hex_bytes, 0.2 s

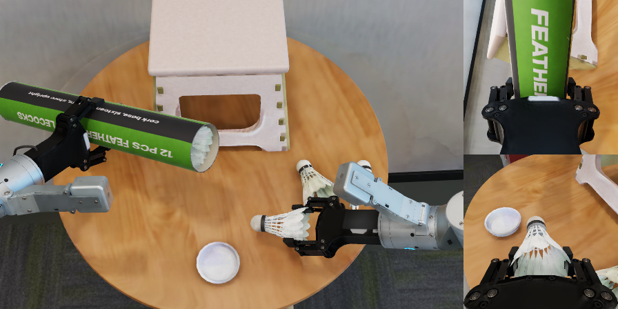R 99 786 325, -81 54 24, 29 1 96, 49. L -205 708 456, 53 36 77, 10 87 -48, 67. Camera 859, 0 87 50, 100 1 0

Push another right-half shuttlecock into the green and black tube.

A478007A770978F88C545800800800800800800A30
